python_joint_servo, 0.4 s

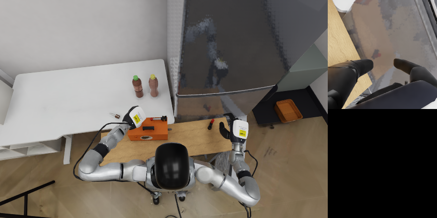R joints 67 -69 -25 -20 2 -13 -44, 282 -312 222, 77 39 -51, 63 -34 70, 37, tips -19 98 189, -19 148 198, -18 101 111, -37 101 107, -57 105 101. L joints -25 115 -45 -36 41 0 10, 321 188 196, 42 18 -89, 59 -80 11, 25, tips 10 101 190, 12 142 194, 12 102 112, 31 108 109, 50 113 101. Camera -112 24 1120, 46 -1 -89, -3 -100 -1
right.servo_j([1.167, -1.203, -0.432, -0.351, 0.029, -0.228, -0.765])
right.gripper.move(0.037)
right.move_thumb(-0.019, 0.098, 0.189)
right.move_index(-0.019, 0.148, 0.198)
right.move_middle(-0.018, 0.101, 0.111)
right.move_ring(-0.037, 0.101, 0.107)
right.move_little(-0.057, 0.105, 0.101)
left.servo_j([-0.444, 2.009, -0.785, -0.632, 0.708, -0.008, 0.167])
left.gripper.move(0.025)
left.move_thumb(0.010, 0.101, 0.190)
left.move_index(0.012, 0.142, 0.194)
left.move_middle(0.012, 0.102, 0.112)
left.move_ring(0.031, 0.108, 0.109)
left.move_little(0.050, 0.113, 0.101)

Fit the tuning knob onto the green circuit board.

right.gripper.move(0.044)
right.move_index(-0.019, 0.147, 0.197)
right.move_ring(-0.038, 0.101, 0.107)
left.servo_j([-0.424, 1.982, -0.803, -0.629, 0.742, 0.021, 0.167])
left.gripper.move(0.000)
left.move_thumb(0.010, 0.100, 0.190)
left.move_index(0.012, 0.141, 0.194)
